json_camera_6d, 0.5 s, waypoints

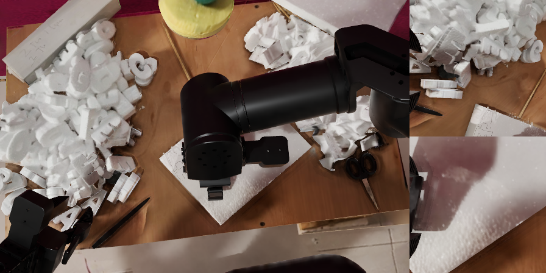R 15 76 1014, 0 23 97, 10 97 -23, 57. L -232 132 912, 27 -35 90, 90 43 -11, 40. Camera 1056, 0 -23 -97
{"right": {"position": [0.015, 0.076, 1.014], "rotation": [0.995, -0.094, 0.023, 0.096, 0.969, -0.227], "gripper": 0.057}, "left": {"position": [-0.232, 0.132, 0.912], "rotation": [0.346, -0.836, -0.426, 0.898, 0.426, -0.107], "gripper": 0.040}}

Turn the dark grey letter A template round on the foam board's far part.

{"right": {"position": [0.013, 0.032, 1.023], "rotation": [0.861, -0.495, 0.113, 0.508, 0.838, -0.200], "gripper": 0.016}, "left": {"position": [-0.232, 0.132, 0.912], "rotation": [0.346, -0.836, -0.426, 0.899, 0.426, -0.106], "gripper": 0.040}}
